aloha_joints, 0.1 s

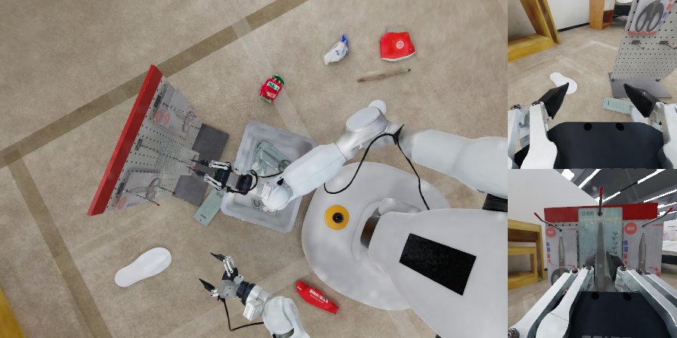R joints -25 77 -41 73 18 25 61, 649 9 458, 94 2 35, 2 -100 -1, 19. L joints 57 -20 15 -112 -65 -10 -37, 505 324 309, 90 0 -43, 0 -100 0, 95. Camera 465 -18 1184, 1 -4 -100, -93 -37 0
[0.993, -0.349, 0.266, -1.961, -1.143, -0.168, -0.649, 0.99, -0.434, 1.341, -0.714, 1.276, 0.315, 0.440, 1.073, 0.19]

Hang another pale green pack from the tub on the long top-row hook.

[0.993, -0.349, 0.266, -1.961, -1.143, -0.168, -0.649, 1.00, -0.416, 1.356, -0.707, 1.237, 0.331, 0.453, 1.054, 0.33]
